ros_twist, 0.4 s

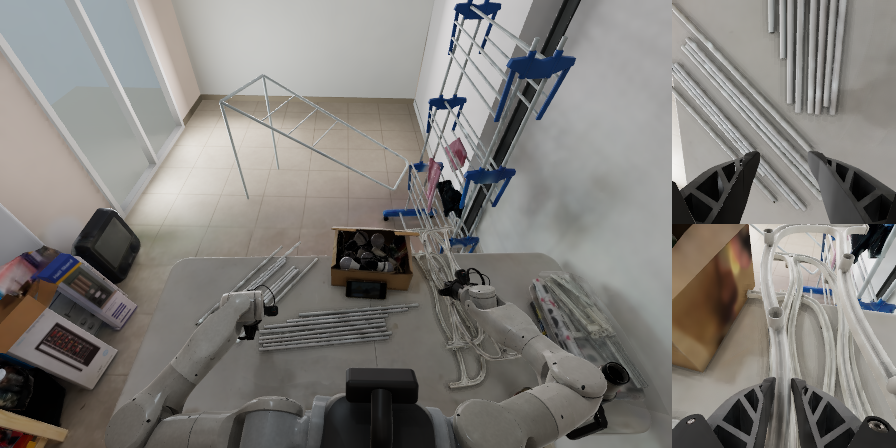R 570 -350 127, 72 13 -68, 20 -98 3, 15. L 365 356 220, 32 12 -94, -94 -12 -33, 39. Camera -107 80 1196, 68 1 -74, 3 -100 1

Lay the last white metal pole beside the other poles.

right_twist: {linear: {x: 0.001, y: 0.014, z: -0.051}, angular: {x: 0.04, y: 0.08, z: -0.06}}
right_gripper: {position: 0.000}
left_twist: {linear: {x: 0.000, y: 0.000, z: 0.000}, angular: {x: 0.00, y: 0.00, z: 0.00}}
left_gripper: {position: 0.040}
